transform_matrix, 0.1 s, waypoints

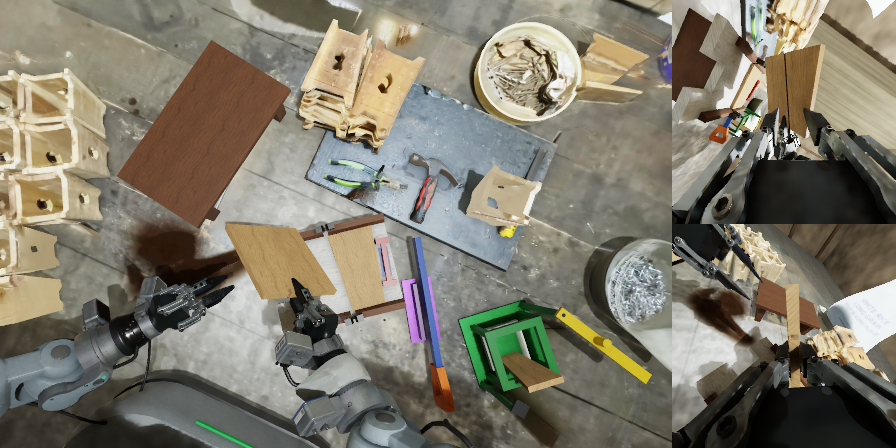R 355 12 296, 48 70 -53, 82 -14 55, 12. L 306 125 282, 78 -61 -14, 42 34 84, 35. Camera 423 -39 1003, 8 4 -100, 41 -91 0
right matrix: -0.311 0.823 0.476 0.355 0.699 -0.141 0.701 0.012 0.644 0.551 -0.531 0.296; gripper: 0.012
left matrix: 0.466 0.419 0.779 0.306 0.715 0.340 -0.611 0.125 -0.521 0.842 -0.141 0.282; gripper: 0.035

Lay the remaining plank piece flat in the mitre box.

right matrix: -0.086 0.875 0.477 0.355 0.633 -0.322 0.704 0.014 0.769 0.363 -0.526 0.297; gripper: 0.000
left matrix: 0.466 0.419 0.779 0.306 0.714 0.343 -0.611 0.125 -0.523 0.841 -0.139 0.282; gripper: 0.036
